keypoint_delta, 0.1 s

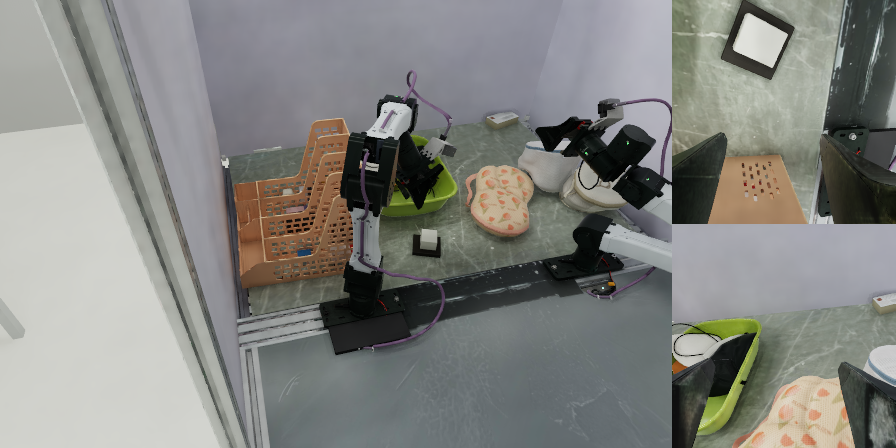R 549 623 1033, -33 -19 92, 90 22 37, 89. L 193 748 916, 48 87 -8, 30 -25 -92, 67. Camera 923, 0 67 74, 100 1 0

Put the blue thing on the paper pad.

R500500500496499499504501501 L464441452528498547475501529
